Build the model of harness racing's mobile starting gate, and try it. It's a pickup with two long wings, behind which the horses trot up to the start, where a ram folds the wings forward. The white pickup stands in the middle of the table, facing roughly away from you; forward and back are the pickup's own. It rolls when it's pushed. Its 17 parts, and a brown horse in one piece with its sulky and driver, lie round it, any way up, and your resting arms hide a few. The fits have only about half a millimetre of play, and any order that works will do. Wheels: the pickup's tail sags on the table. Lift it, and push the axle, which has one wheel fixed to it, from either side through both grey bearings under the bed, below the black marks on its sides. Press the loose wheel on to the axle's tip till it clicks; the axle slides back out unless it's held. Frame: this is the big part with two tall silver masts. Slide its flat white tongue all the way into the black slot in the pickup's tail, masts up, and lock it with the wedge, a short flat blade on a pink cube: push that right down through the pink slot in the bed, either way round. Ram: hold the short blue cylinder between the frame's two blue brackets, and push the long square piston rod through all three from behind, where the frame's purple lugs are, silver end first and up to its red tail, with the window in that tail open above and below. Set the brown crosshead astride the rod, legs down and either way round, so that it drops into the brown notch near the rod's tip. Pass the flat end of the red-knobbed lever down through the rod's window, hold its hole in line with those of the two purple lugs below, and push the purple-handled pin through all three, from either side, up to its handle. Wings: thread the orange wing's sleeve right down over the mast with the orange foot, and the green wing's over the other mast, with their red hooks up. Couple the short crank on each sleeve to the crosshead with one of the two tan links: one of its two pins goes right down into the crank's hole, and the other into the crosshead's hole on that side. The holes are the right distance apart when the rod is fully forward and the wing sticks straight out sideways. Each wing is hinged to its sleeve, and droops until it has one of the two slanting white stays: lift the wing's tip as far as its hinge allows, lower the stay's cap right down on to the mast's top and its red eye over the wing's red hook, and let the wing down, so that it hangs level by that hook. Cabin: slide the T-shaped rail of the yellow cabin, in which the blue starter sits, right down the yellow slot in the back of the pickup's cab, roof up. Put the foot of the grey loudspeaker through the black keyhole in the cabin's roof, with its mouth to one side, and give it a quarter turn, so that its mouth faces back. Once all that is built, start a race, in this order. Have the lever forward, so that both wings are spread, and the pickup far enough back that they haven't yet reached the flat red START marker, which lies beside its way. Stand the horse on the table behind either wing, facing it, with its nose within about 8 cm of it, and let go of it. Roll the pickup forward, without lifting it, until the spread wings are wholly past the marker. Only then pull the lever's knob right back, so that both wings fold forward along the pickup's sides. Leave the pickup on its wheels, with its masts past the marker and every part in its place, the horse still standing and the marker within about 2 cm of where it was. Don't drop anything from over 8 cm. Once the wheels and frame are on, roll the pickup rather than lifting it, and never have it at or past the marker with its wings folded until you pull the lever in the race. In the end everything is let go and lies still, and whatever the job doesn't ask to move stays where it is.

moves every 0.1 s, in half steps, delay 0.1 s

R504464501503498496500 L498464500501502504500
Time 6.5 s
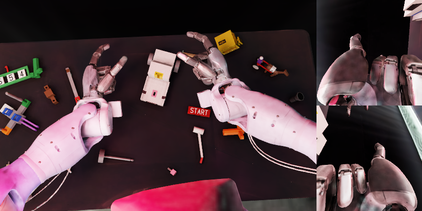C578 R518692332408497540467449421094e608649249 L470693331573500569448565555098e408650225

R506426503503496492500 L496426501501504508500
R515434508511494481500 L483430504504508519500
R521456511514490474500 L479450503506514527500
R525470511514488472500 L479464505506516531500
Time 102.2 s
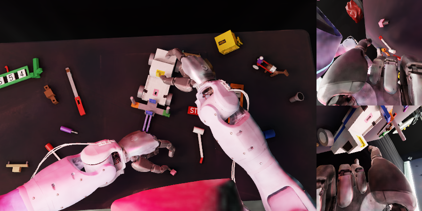C578 R508708324434569529474516405054e585686223 L508715251566566463533519593030e401652212

L504510486517516510500
L504510488515514510500
L503508490515512508500
L503508490515512508500
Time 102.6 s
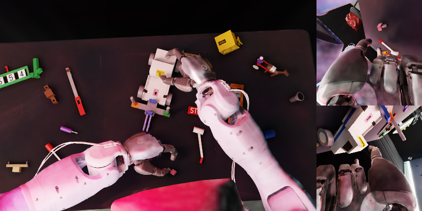C578 R508708324434569529474516405054e585686223 L509717249557574465541511590030e402651214

L503508490513512508500
L503508490511510508500
L503508492509508505500
L503508494507506505500
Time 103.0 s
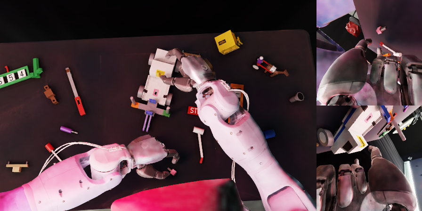C578 R508708324434569529474516405054e585686223 L509719246551580467548505588030e402651215

L503508496505506505500
L503508496506506503500
L503506496506504503500
L501504496506504503500
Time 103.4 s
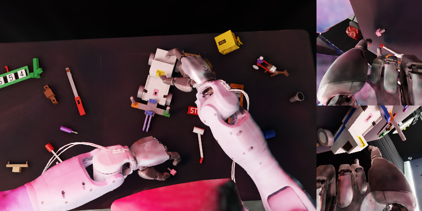C578 R508708324434569529474516405054e585686223 L510721245547582469552503586030e403652216

L500504498
L502504498
L502506498502502502500
L500508498504502503500
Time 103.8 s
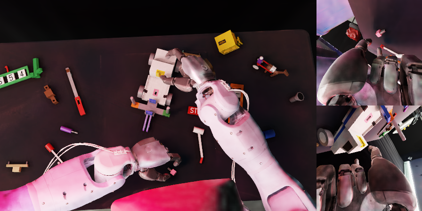C578 R508708324434569529474516405054e585686223 L510722245546584470553502585030e403652216

L500508498504502503500
L502506498
L502506498502502502500
L500508498504504503500
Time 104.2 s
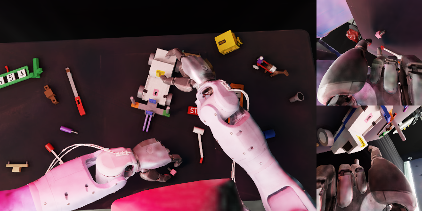C578 R508708324434569529474516405054e585686223 L510723244544585470555501584030e404652217

L500508498
hold
hold
hold
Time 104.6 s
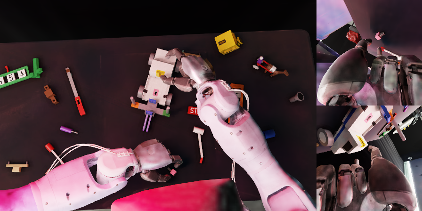C578 R508708324434569529474516405054e585686223 L510724244543585471556500583030e404653217

hold
L500502500
L500506498
L502506498
L502506498
L502506500
L500508500
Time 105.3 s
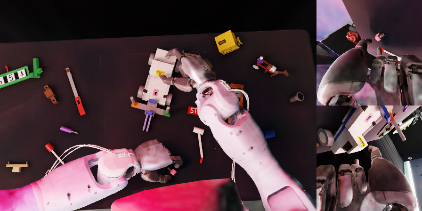C578 R508708324434569529474516405054e585686223 L511726243543585471556500583030e405653217

L500508498
L502506498500500498500
L502506498
L502506498
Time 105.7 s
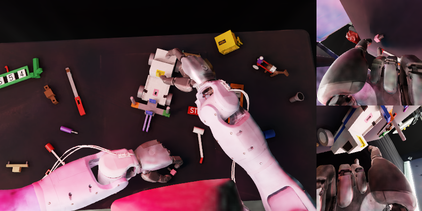C578 R508708324434569529474516405054e585686223 L511727243544585471556500583030e405654217

L502506498
L502506498
L500508498498502498500
L500508498
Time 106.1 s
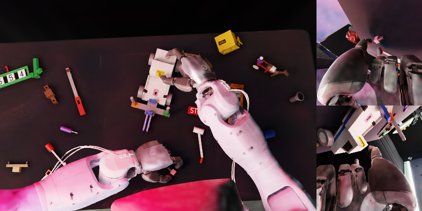C578 R508708324434569529474516405054e585686223 L511728243544585471556500583030e406655217

L502506498
L502506498
L502506498
L502506498
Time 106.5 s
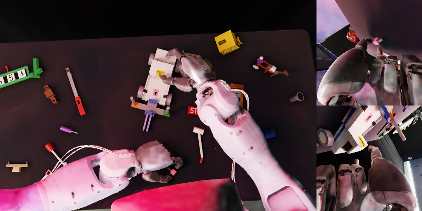C578 R508708324434569529474516405054e585686223 L512730243544585470556500583030e406655218

L502506498
L500506498
L500506498
L502508498
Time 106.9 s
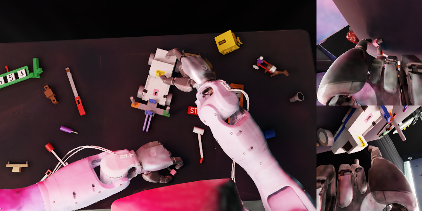C578 R508708324434569529474516405054e585686223 L512731243544585470556500583030e407656218

L502508498
L502506498
L502506498498500498500
L500504498498500498493
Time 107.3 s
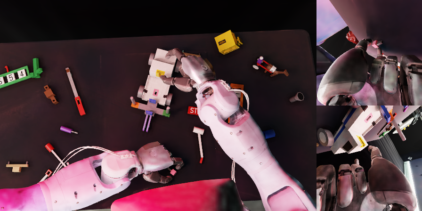C578 R508708324434569529474516405054e585686223 L512733242545584470556500583030e407657218

L500502498500500500493
L502502500
L500504500
L500504498
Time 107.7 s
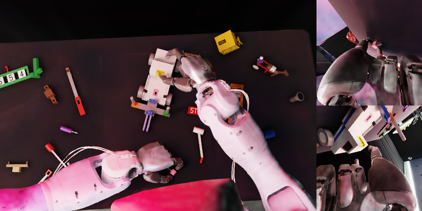C578 R508708324434569529474516405055e585686223 L512733242545584470556500583025e408657218

L500504498
L500504500
L500504500
hold
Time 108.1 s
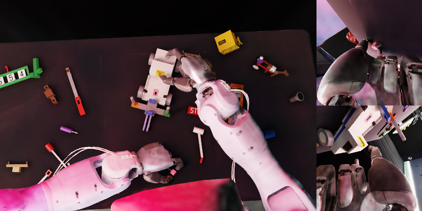C578 R508708324434569529474516405055e585686223 L512734242545584470556500583025e408658218

hold
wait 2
L500500500500500498476
L500500500500500498476
L500500500500500500488
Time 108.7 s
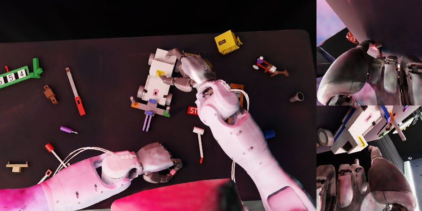C578 R508708324434569529474516405055e585686223 L512734242545584470556499583014e408657218

L500500500500500500488
L500500500500500500488
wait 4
L499474510500494502490
L498448518500486502490
L497462524500482502490
L497486524500480502490
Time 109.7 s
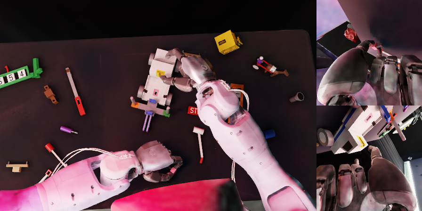C578 R508708324434569529474516405055e585686223 L513728244546584473551500586014e406656217

L497496524500480502490
L497498526499480504490
L497498526499480504490
L497500524500480502490
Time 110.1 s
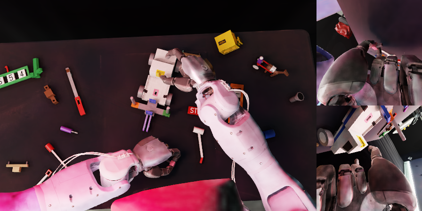C578 R508708324434569529474516405055e585686223 L512727250548586480537501593014e405655216

L497500526500478502490
L497500526500478502490
L499500524500480502490
L499500524500480502490
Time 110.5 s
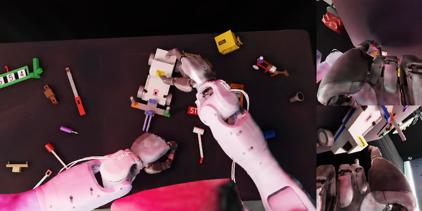C578 R508708324434569529474516405055e585686223 L511727256549586488522501598014e405657215

L499498524500480502490
L499498524500480502490
L500500514500488502490
L500500512500490502490
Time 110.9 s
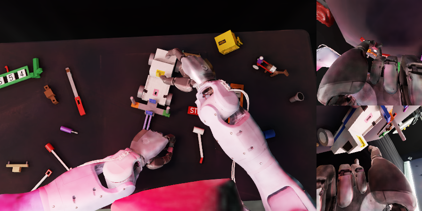C578 R508708324434569529474516405055e585686223 L511727261548587495508502600014e407658215

L498500516500486502490
L500500514498486500490
L500500514498488500490
L498502514500488502490
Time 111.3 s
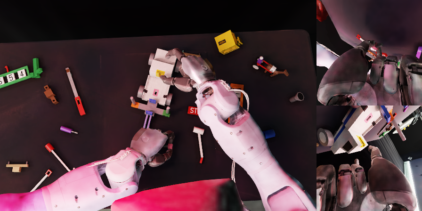C578 R508708324434569529474516405055e585686223 L511727264548588498499502600014e408659215

L498502512500490502490
L500500512500492500490e508518487
L501504510500492500490e508520483
L499508504500494502490
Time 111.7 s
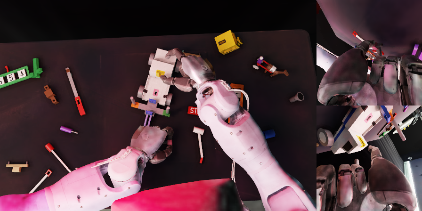C578 R508708324434569529474516405055e585686223 L511727267547588502492502600014e409662214

L499506506500494500490
L499506506
L499506504500496500490
L501504504500496502490e508518485
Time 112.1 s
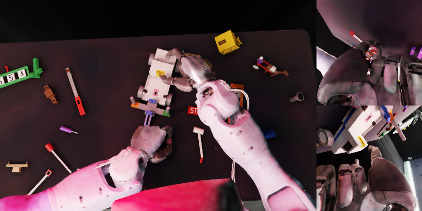C578 R508708324434569529474516405055e585686223 L511729268546588504488502599014e410663213

L501502504e507518481
L500506500
L500506500500498500490
L502506502
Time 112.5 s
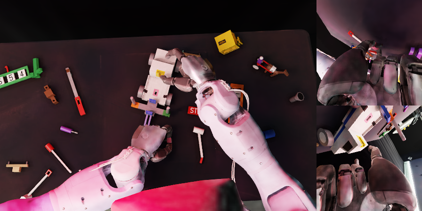C578 R508708324434569529474516405055e585686223 L511730269546589504487502599014e411666211

L500506502
L500506502500498500490e507516481
L502506502e509520477
L502508498
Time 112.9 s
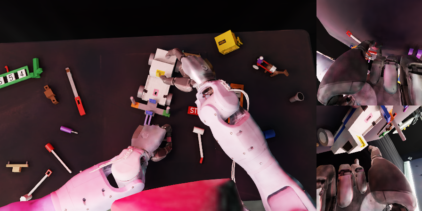C578 R508708324434569529474516405055e585686223 L510731270545589505485502599014e412668209

L500506500500498500490
hold
hold
hold
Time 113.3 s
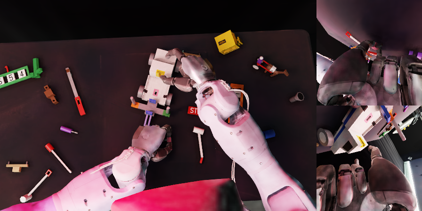C578 R508708324434569529474516405055e585686223 L511732270545589506484502599014e413669208

hold
L502502500502500498490
L502506500504500499490
L500504498
L500504500504500501490e507514481
L502506500506498501490e509518475
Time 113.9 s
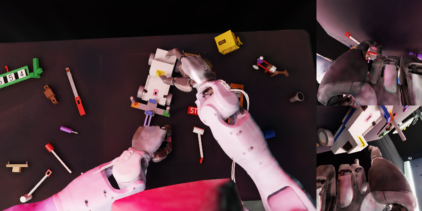C578 R508708324434569529474516405055e585686223 L511732270545589508484500599014e413670207

L502506498
L500504500
hold
L500504500e509514479
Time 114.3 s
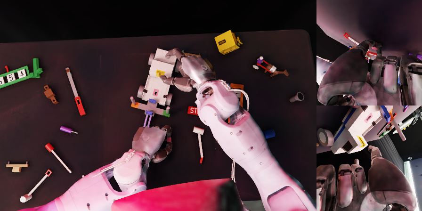C578 R508708324434569529474516405055e585686223 L511733270545589510483498599014e415672204

L500504500e511516475
L502504498
hold
hold
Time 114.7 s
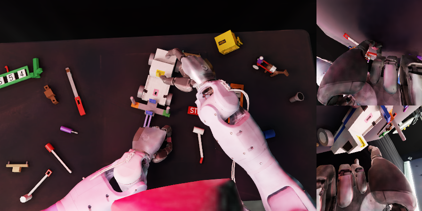C578 R508708324434569529474516405055e585686223 L511734270545589510483498599014e416674201

hold
L500500500500502500523
L500500500500502500523
L500500500500500500517
hold
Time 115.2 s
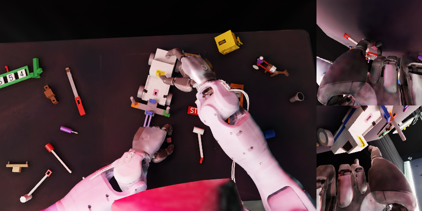C578 R508708324434569529474516405055e585686223 L511734270545589509484498599031e416674202

hold
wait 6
R503496492500498498500 L494490499
R506490485 L490478499
R507488481498498498500 L490474501
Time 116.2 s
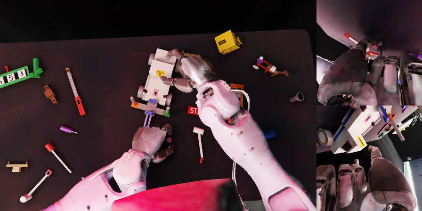C578 R509707323434569529475516405055e585686222 L510732270545589509484498599032e415673201

R507488481498496498500 L490474503e494500481
R507488481 L488474502e497504475
R506492487500498498500 L492482497
R506494485499498496500 L488486498
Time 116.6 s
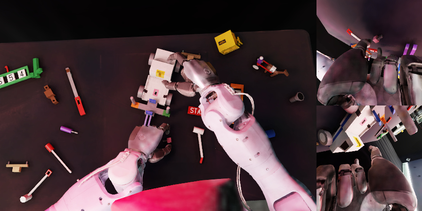C578 R510705319434570527478516404055e588686220 L508727270545589509484498599032e413672198

R507490479 L480486499
R504494486 L484490500
R506498485498496498496 L486496500e501504476
R507498477499496496500 L482496498e500504472
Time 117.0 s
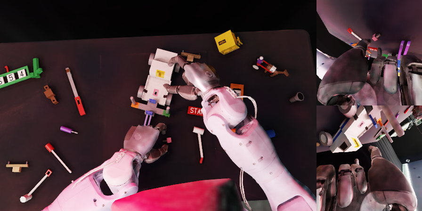C578 R511703315435572526479516404055e590685218 L505725270545589510483498599032e411671197

R507502475499496496494e507504479 L480498495
R509506475e505504478 L476500499
R507508475498496498495 L478500499
R507510477499496496500 L478498499
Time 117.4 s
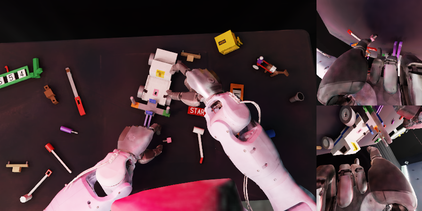C578 R513704310436573523482515403047e593686214 L501725269545589509484498599032e410670193

R507510475499496496494 L488498498e500502482
R507512475499496496500 Le509510481
R505512476499496496495
R505512476499496496500
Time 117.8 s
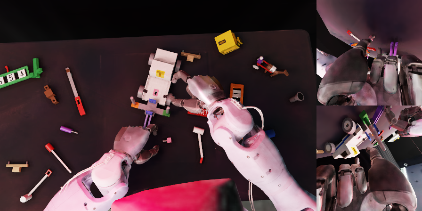C578 R514706305438575521485515402039e596685211 L498725269545589509483498599032e409670190

R505512474
R505512474499496496500
R505512474499496494500 Le510510485
R505512474499496496500e505500480 Le512512483
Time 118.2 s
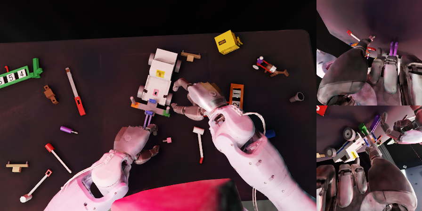C578 R515708300439577518488514402036e598684208 L498724269545589510484498599032e409670190

R505512476499496496500e503502480
R505510476499496496500
R505510476499496496500
R503512476499496496500
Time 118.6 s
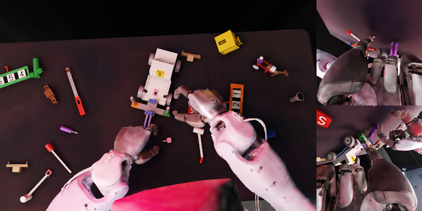C578 R516710294441579516492513401036e600684205 L499724269545589509484498599032e411671188

R501512474499494496500 Le510510485
R501512474499494494500 Le512510485
R503512474499494494500
R503512474499496496500
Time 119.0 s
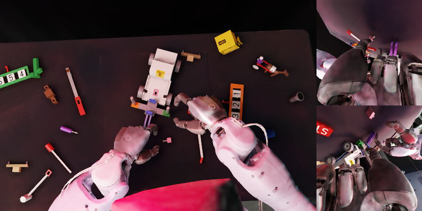C578 R517713289444582513496513401036e602682203 L499724269545589509484498599032e412672187

R499512474497496496500
R499510476497494494500
R499512476499494494500
R499512476499494494500
